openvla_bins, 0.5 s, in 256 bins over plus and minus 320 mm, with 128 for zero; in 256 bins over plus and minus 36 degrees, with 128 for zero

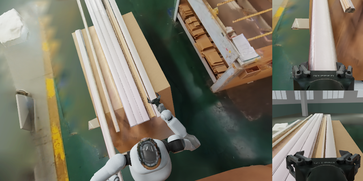R 157 40 1608, -41 -66 63, 89 -44 12, 102. L -246 720 1620, -18 -26 95, 94 -33 8, 78. Camera 1750, -6 -38 -92

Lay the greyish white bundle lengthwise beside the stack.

128 128 128 128 128 128 255 125 116 121 128 128 128 91
